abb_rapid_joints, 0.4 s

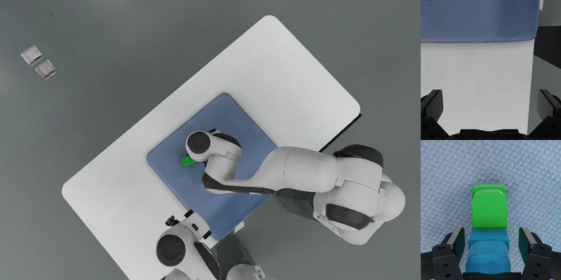R joints 20 16 9 -119 -3 134 92, 508 37 83, 0 0 -100, -97 25 0, 50. L joints 0 -41 0 -145 0 102 44, 323 254 286, -5 -1 -100, -100 -2 5, 85. Camera 389 93 1402, 10 -9 -99, -65 -76 0
T_ROB_R: MoveAbsJ [20.1,16.0,9.3,-118.9,-3.4,134.5,91.5], vmax, fine, tool0;
T_ROB_R: g_MoveTo 49.6;
T_ROB_L: MoveAbsJ [0.1,-41.2,0.4,-145.4,-0.1,101.5,44.3], vmax, fine, tool0;
T_ROB_L: g_MoveTo 85.0;

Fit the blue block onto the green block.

T_ROB_R: MoveAbsJ [20.0,15.5,9.4,-118.7,-3.3,133.7,91.5], vmax, fine, tool0;
T_ROB_R: g_MoveTo 61.3;
